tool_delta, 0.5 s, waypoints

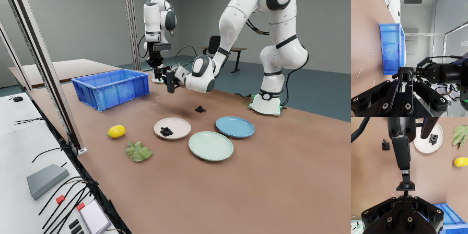R -128 223 991, -1 100 2, -69 1 -72, 1. L -92 236 955, -75 0 66, -1 -100 0, 18. Camera 479, 0 49 87, 100 0 0

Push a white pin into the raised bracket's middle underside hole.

R501500499499501500567 L497502503499499500482
